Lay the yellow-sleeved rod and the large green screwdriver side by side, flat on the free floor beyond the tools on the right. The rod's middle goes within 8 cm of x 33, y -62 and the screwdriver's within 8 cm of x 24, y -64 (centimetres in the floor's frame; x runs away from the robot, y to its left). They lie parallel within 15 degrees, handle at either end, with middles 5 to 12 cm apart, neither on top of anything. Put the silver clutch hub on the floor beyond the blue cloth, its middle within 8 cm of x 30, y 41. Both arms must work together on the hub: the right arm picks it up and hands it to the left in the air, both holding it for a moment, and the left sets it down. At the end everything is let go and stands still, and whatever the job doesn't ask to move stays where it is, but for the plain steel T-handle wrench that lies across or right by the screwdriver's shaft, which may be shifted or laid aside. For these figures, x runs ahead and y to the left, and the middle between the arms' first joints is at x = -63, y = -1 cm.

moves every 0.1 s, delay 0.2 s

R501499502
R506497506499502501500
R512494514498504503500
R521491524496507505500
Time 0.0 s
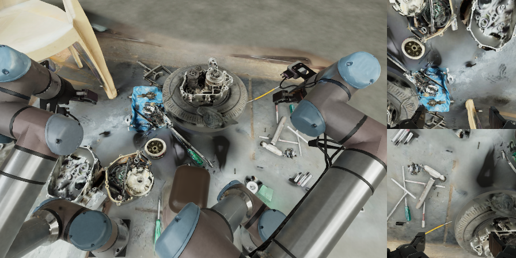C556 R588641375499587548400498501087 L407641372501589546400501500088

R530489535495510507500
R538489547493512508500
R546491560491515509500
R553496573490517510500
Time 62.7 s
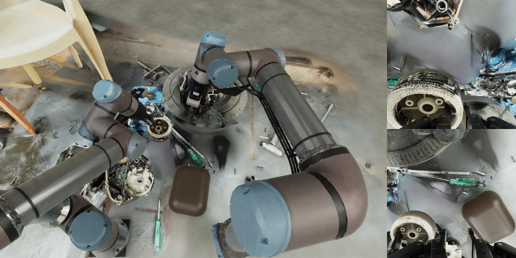C556 R500667375476594476571500430032 L460690388531590530431500572019

L497488566492470501490
L494489577491465502490
L492491587490461502490
L488494596490457503490
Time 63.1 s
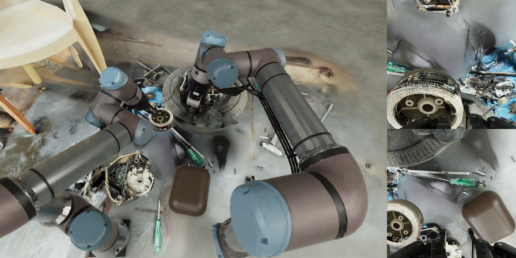C556 R500667375476594476571500430032 L460687400525592530418504558019

L483498603491453503490
L478503608492450503490
L473509612493448503490
L467516613494446504490
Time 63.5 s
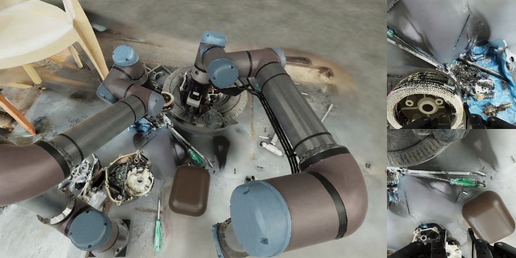C556 R500667375476594476571500430032 L457685422513595529404505526019

L461523613495445504490
L455530611496444505490
L449537607497443506490
L443543601499444506490
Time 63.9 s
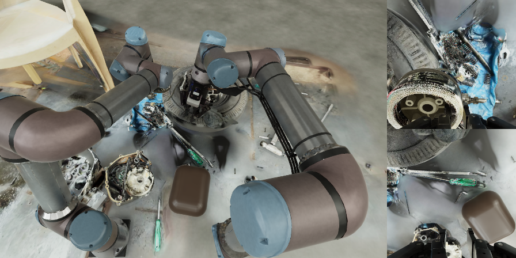C556 R500667375476594476571500430032 L450688449498597526402503482019

L439548594500445507490
L435552585502446507490
L433555576503448508490
L432557567504451508490
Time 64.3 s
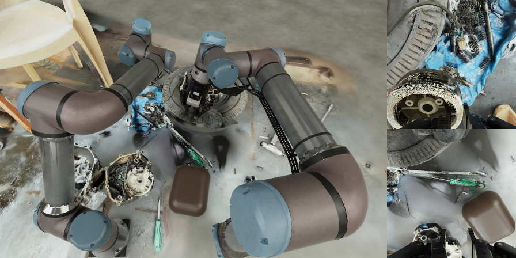C556 R500667375476594476571500430032 L437697474483597519421498439019

L432558558504454509490
L434557548505458509490
L437554539505461508490
L441551531505466508490
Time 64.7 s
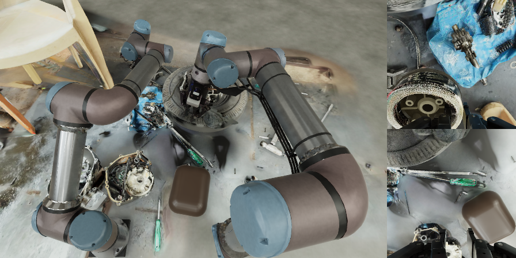C556 R500667375476594476571500430032 L421710491470595512452496412019

L447545524505470507490
L455539518505475506490
L463532513504480505490
L473524508503486504490
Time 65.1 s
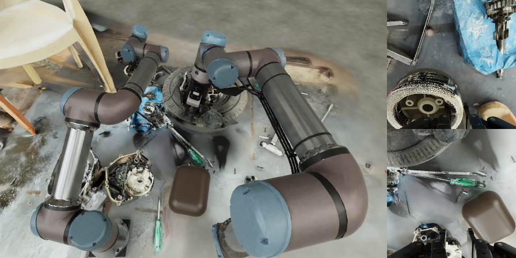C556 R500667375476594476571500430032 L407722499461592505480497402019

L482516505502491503490
L489509503501495502490
L494505501500497501490
L497503500
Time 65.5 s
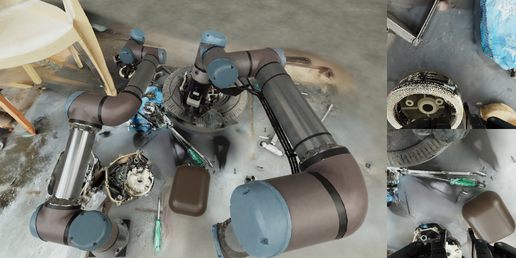C556 R500667375476594476571500430032 L400728502457590502494500400019

L498502500
L498502500
L498501500
hold
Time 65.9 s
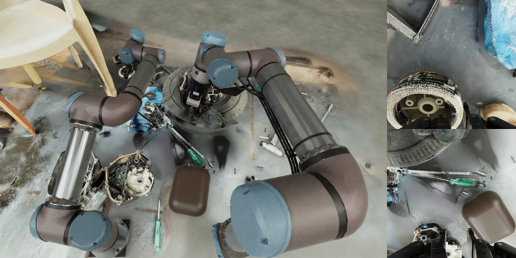C556 R500667375476594476571500430032 L399729502457590502495500400019

hold
hold
hold
hold
